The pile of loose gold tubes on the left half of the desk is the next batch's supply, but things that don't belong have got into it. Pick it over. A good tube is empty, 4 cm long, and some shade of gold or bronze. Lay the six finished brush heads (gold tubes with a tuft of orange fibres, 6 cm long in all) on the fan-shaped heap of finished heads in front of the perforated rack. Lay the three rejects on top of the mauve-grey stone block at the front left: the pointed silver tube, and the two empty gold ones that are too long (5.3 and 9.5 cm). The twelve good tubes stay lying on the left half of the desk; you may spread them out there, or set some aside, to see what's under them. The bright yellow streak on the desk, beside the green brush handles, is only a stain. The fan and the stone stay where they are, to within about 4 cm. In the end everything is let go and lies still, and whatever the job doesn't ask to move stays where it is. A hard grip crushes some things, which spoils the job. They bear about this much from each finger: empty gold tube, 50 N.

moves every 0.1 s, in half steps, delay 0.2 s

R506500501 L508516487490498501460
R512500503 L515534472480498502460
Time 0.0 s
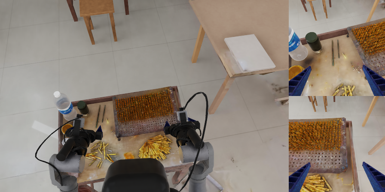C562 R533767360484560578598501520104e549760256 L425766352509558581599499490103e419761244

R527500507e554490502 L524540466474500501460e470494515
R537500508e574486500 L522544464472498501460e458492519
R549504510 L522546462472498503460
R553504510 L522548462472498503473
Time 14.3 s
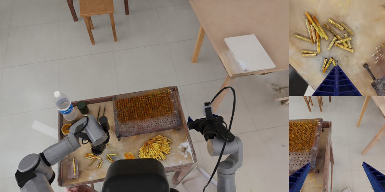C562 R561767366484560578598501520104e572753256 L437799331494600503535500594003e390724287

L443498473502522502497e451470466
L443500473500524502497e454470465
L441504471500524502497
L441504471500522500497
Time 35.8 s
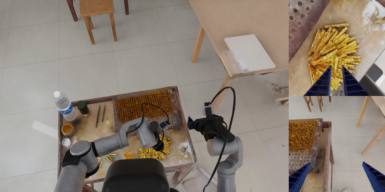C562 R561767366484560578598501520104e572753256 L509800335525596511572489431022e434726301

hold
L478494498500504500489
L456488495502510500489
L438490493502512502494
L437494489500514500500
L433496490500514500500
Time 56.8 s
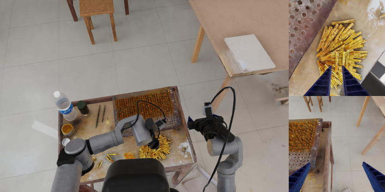C562 R561767366484560578598501520104e572753256 L504798337525596511569491428023e430724302

hold
L481496492498484502490
L463488486496470502490
L456492479496466502495
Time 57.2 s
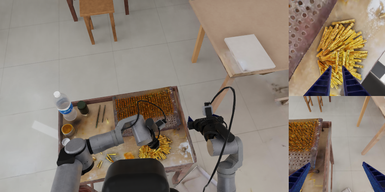C562 R561767366484560578598501520104e572753256 L503798337524596512571491430021e429724302

L456494479496464502500
L454498477494466503500
L454498479494466501500
L454498479494464501500
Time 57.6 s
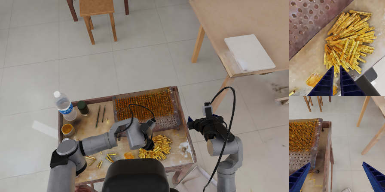C562 R561767366484560578598501520104e572753256 L493796333519597514587490451014e421725301

L454500477494464503500
L456500479496464502500
L454500479496464502500
L454500479494466503500
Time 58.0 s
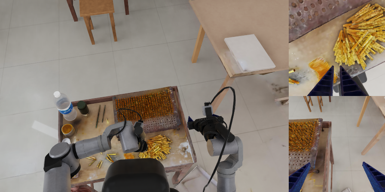C562 R561767366484560578598501520104e572753256 L482796329512598514598490481014e414727298

L454500479494466501500
L454502479496464502500
L452504478496464504500
L454502479494464501500
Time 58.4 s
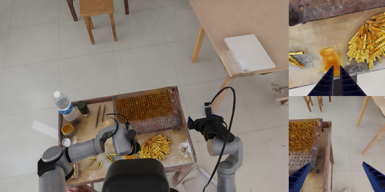C562 R561767366484560578598501520104e572753256 L472796324507599513599492508014e407728295

L454502479494464501500e463486490
L454504479494464503500e463482492
L456506481496466504500
L474504485498480502500
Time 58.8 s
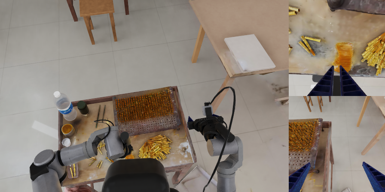C562 R561767366484560578598501520104e572753256 L463797321502599510594494532014e401729292

L477506487498484502500
L475506489496478500500e478484496
L471508489496478502500e476480497
L483504494500488502500
